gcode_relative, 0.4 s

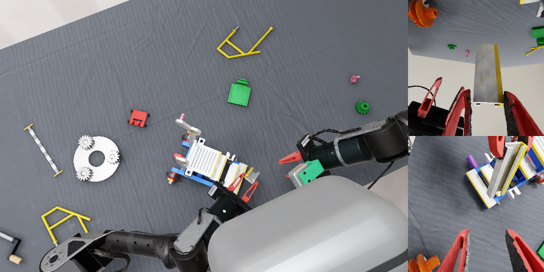R 218 -160 183, 17 59 -79, 95 13 30, 33. L 230 -54 185, 34 -79 -51, 91 42 -4, 25. Camera 217 68 923, 21 -10 -97, -44 -90 0

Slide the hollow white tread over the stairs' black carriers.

T1 G91 G1 X-1.0 Y-5.0 Z-0.4 A1.0 B-0.1 C-3.2 S32.6
T2 G91 G1 X2.4 Y22.5 Z-1.5 A-2.7 B5.5 C4.5 S0.0
